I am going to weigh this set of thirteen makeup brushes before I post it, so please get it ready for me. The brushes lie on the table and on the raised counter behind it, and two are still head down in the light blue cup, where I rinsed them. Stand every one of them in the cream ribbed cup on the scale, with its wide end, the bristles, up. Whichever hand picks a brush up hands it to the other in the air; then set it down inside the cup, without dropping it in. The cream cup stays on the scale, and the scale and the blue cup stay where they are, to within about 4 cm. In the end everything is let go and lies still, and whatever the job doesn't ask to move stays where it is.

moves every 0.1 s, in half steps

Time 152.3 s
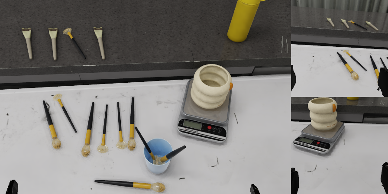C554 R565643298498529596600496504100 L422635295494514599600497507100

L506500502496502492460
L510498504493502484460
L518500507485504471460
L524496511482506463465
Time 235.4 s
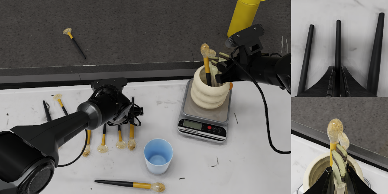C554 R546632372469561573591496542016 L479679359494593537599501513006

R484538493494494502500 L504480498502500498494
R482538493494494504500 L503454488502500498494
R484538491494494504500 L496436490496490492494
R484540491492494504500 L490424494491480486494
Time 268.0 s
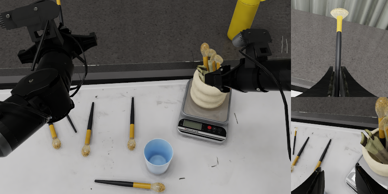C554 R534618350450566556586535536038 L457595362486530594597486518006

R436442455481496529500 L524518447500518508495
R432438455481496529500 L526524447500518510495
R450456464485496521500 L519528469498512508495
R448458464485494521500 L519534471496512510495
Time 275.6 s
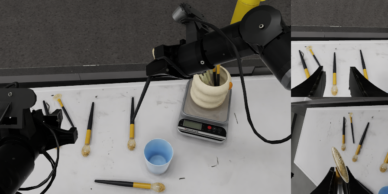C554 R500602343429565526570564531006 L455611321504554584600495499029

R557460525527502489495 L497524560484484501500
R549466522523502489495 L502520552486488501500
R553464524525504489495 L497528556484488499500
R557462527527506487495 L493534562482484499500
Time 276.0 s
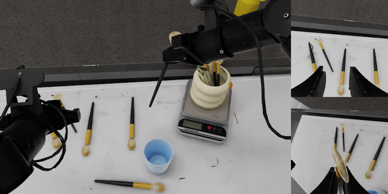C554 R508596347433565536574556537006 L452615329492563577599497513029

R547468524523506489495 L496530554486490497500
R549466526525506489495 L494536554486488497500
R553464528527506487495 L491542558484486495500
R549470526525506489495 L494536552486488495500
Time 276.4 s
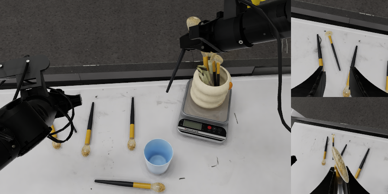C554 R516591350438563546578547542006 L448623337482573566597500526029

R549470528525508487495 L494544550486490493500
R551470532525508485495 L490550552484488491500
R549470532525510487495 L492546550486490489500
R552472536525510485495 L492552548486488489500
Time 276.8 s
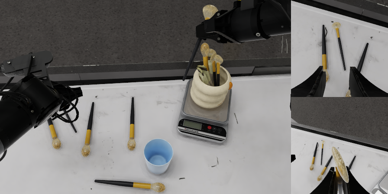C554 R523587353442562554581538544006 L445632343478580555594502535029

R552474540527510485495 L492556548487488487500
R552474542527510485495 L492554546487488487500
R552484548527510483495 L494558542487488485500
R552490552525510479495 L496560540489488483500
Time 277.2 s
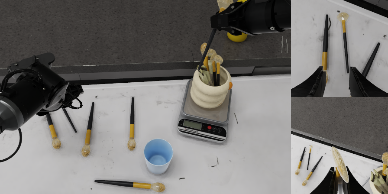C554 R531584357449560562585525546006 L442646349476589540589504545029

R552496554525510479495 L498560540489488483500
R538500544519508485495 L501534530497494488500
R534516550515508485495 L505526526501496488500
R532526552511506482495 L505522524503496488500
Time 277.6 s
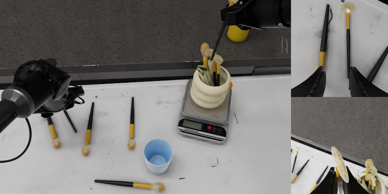C554 R535584361455558568587514546006 L440656353477593530586505550029

R534532554511506482495 L507522524503496486500
R532530552511506484495 L507518524505496488500
R526518543511506486495 L509506524507498488500
R524516537509506488495 L511498525510500490500
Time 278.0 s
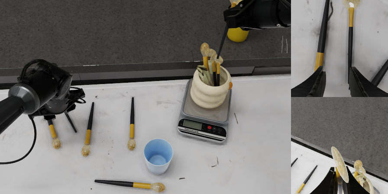C554 R538588366459559569588507547006 L440662354478594524585506553029

R524516533508506490495 L511494523512500491500
R525512531508506490495 L511494523512500491500
R525510531508506490495 L511494523512500491500
R523512529508506490495 L511494523512500491500
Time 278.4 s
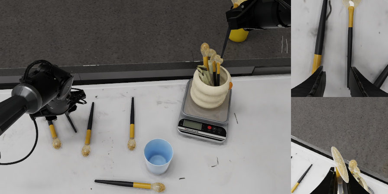C554 R540589367460560570588504547006 L439665355478595523585507553029

R525512531508506490495 L511494523512500491500
R521510529508506492495 L511488521512500491500
R517510525506506494495 L511482519512500491500
R515508523504506494495 L511478519514500491500
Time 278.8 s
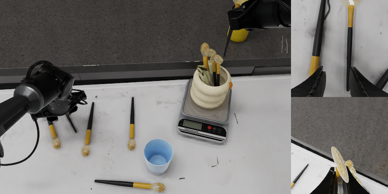C554 R541590368462560571588501547006 L440667355478595523584507553029

R513508521504506496495 L511476517514500491500
R513506521504506496495 L511476517514500491500
R511504521504506496495 L511478517512500491500
R509504516504504498495 L507478512510500492500
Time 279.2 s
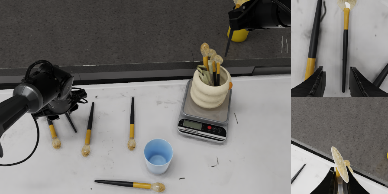C554 R542591370464560571589499546006 L440666357481595525584503554029

R505500512 L506482506508500496500
R504496506 L504488504
L502494500
hold
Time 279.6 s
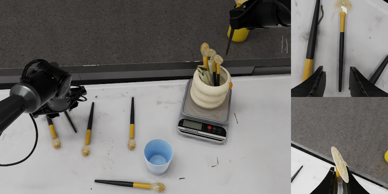C554 R543592371465559572589499545006 L441664357482594528584500554029

hold
hold
hold
R498528500498500498508 L500522508
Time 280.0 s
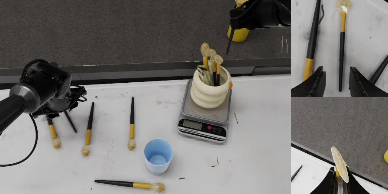C554 R543592371465559573589498545006 L441664358482594528584500554029

R498560500494500496500 L499544516
R498556498494500496500 L499544514
R494560496 L497552512
R494566496498500500500 L497552512
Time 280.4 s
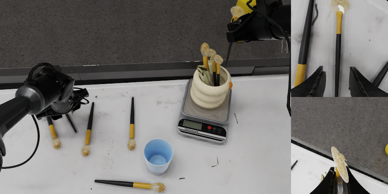C554 R544603372467562571590498544007 L441670360483594529584499554029

R492554496 L498542510
R492552494 L496538508
R492554494500498498500 L494536508
R492560492 L494536506
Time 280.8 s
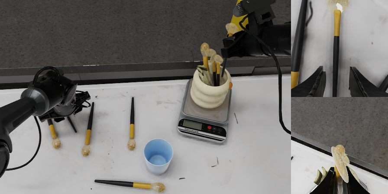C554 R545614372468563571590498543007 L441675361483594529584499554029

R490560492 L494534504
R490558492 L494528502
R490556494 L496524502
R490552494 L496518502498500500471
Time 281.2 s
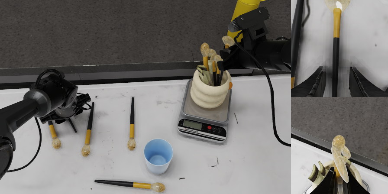C554 R545622372468562572590497543007 L441678362482594529584499554022

R490552492496496500500 L496514500498500500471
R488550491494494500500 L496512500498500500486
R488548489494494500500 L496512498498500500495
R488544489494494500500 L500486492496500500495
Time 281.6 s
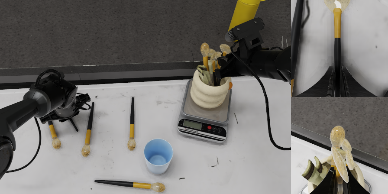C554 R545629372468562572590497543007 L441678362483594530584499554006

R489542487494496500500 L503462484496500502495
R487538487494496502500 L517446481502508502495
R487536487494494502500 L535434486508514502495
R485532485494494502500 L551442490512520503495
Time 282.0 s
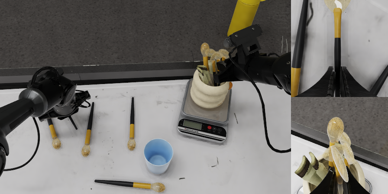C554 R545633373469562572591496542007 L442672360483594531585498552006

R485532485494492502500 L557454489514524505495
R485532483494492502500 L557460489516524505495
R483530483494492502500 L556462493518524503495
R481528483492492502500 L556460495520524503495
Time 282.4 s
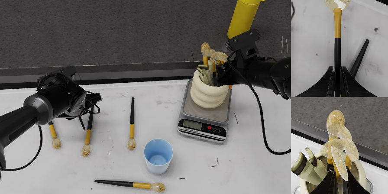C554 R545636373469561573591496542007 L452665358486590541592497539006

R481528483492492502500 L554458493520524503495
R481522483492492502521 L554456491520524501495
R481518483494492502521 L553456488520524501495
R489498467494492502511 L553454486520524501495
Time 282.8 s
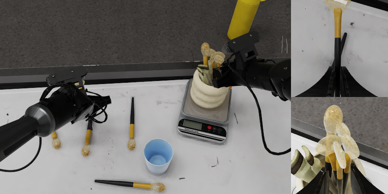C554 R546638373470562573591495541026 L459660355490586549596494529006

R496480454494492502500 L553454484520524501495
R501460436492490504511 L551452484520526501495
R506446424492490504511 L549452482520526499495
R499464436490488504505 L537466490516518499495
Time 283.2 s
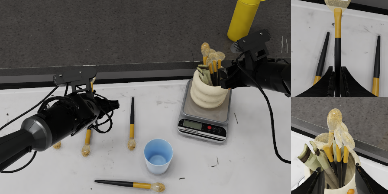C554 R549631367470561573591495541037 L466652351497581559599492515006

R475486427482486507500 L532470491514516499495
R456502416473486513500 L533470489514516501495
R448506410471486515500 L533468487514518501495
R436500413469484519500 L537464488514520501495
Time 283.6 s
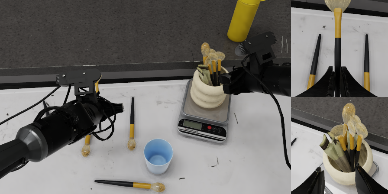C554 R546627358465565568590504543038 L470648349502577564599491508006

R424498414469484523500 L537464486514520499495
R424498420469484523500 L535466486514520501495
R421488426469486523500 L535466484514520501495
R419482430469486525500 L537466484516520501495
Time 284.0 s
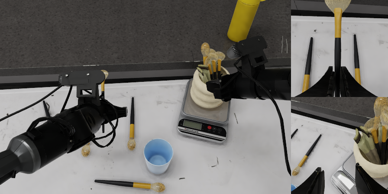C554 R535624349455567559587519545038 L474643346508573568600491498006

R421476436471486525500 L535468486514518499495
R421468440473486525500 L535468484514520499495
R419462442471486527500 L535468482514520501495
R420460444471488527500 L535470482514520501495
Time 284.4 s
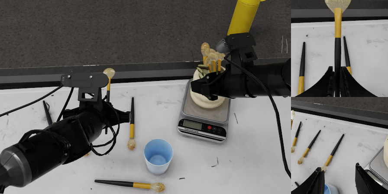C554 R525617344445566551583534545038 L478638342514568572599491489006

R420456446471488527500 L537470482514520501495
R418456448469486525500 L537470482514520501495
R422456450469486525500 L535472482514520501495
R420466454465486522500 L537472478514522501495
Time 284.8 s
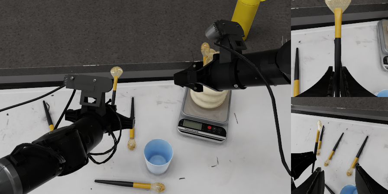C554 R514607340436563543576548543038 L481633338520563575598492480006

R422480460461486520500 L537472476514522501495
R430488465461486516500 L535476478512520501495
R441504469463488510500 L535476478512520501495
R451516474466490506500 L535478478510520500495
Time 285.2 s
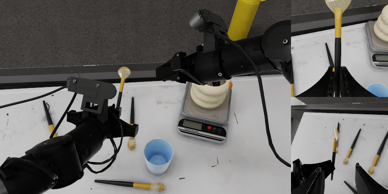C554 R505603340430563534571560537038 L485629334527559576596493471006

R459522476470490503500 L533482480510518500495
R467524476474490501500 L529486483508516500495
R475520473478490499500 L527490487508514500495
R481520471480490499500 L525492489506512500495
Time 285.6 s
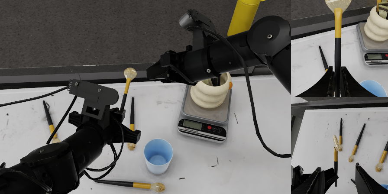C554 R501604340429564529571563531038 L487626331532556577593494465006

R483518469480490499500 L525492489506512500495
R483518467480490497500 L525492487506512500495
R483518467480490497500 L525492487506512502495
R485516469484490497500 L522496491504510502495
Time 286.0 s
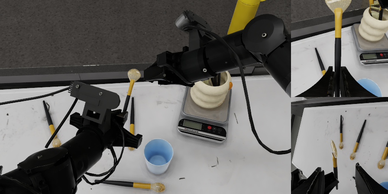C554 R500605340430566526571564528038 L489625329535554577592494461006

R489514469486490499500 L518500497502508502495
R491514472488490499500 L516502501502506502495
R491512472488490499500 L514502501502506502495
R491512470488488499500 L514502501
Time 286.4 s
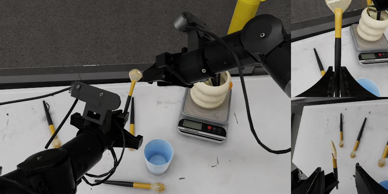C554 R500606339430567524571565528038 L489624329536553576592494461006

R491510476490490500500 L514502501
R493506484492494500500 L512502503
R496502490 L510504502
R498500496 L508504502
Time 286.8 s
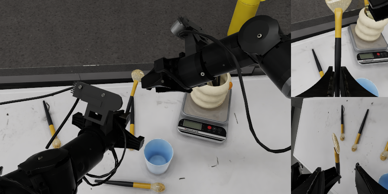C554 R499607337429568519570565528038 L490624328537553576591495459006

L504502502
hold
hold
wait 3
R486512503
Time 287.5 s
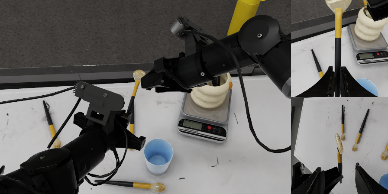C554 R499607336429568519570566528038 L491624329538553576591495458006

R470524509
R463530512
R465530516
R471522515
